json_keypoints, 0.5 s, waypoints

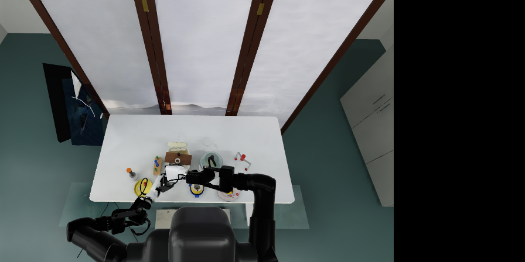R 363 87 179, 0 0 -100, 1 100 0, 15, tips -52 130 176, -58 171 194, -58 128 143, -77 133 132, -96 140 122. L 361 87 173, 39 -91 16, 88 32 -34, 14, tips 38 120 197, 41 171 209, 43 126 150, 64 130 145, 85 133 139. Camera 22 -6 1269, 49 -1 -87, 0 -100 1
{"right": {"points": [363.0, 87.6, 299.1, 363.3, 69.7, 179.1, 363.5, 105.2, 179.1], "thumb": [-52.3, 130.2, 176.4], "index": [-58.0, 170.8, 194.5], "middle": [-58.1, 127.6, 143.5], "ring": [-77.1, 133.4, 132.2], "little": [-96.3, 139.6, 122.0]}, "left": {"points": [314.3, 195.7, 153.8, 376.0, 92.2, 167.3, 345.5, 81.4, 179.1], "thumb": [38.4, 119.5, 197.3], "index": [41.3, 170.6, 209.1], "middle": [43.2, 126.1, 150.4], "ring": [64.5, 130.3, 144.7], "little": [85.3, 133.3, 138.8]}}

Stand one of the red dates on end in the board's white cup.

{"right": {"points": [363.0, 87.4, 299.1, 363.3, 77.4, 179.1, 363.4, 97.4, 179.1], "thumb": [-52.3, 130.1, 176.5]}, "left": {"points": [314.3, 195.7, 153.8, 386.2, 95.8, 163.2, 335.0, 77.6, 183.2], "thumb": [38.1, 113.6, 197.9], "index": [41.2, 177.3, 209.9]}}
